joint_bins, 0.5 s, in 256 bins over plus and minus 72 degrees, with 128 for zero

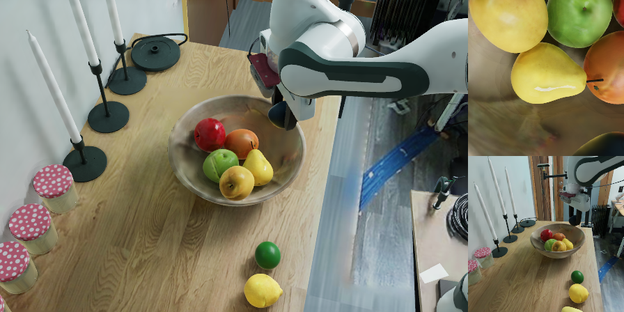R joints -40 -3 10 -115 0 113 -14, 477 -269 182, 0 0 -100, 50 -87 0, 56. Camera 455 521 1087, 10 -59 -80, -99 -16 0

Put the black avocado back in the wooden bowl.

130 138 130 118 126 148 133 54
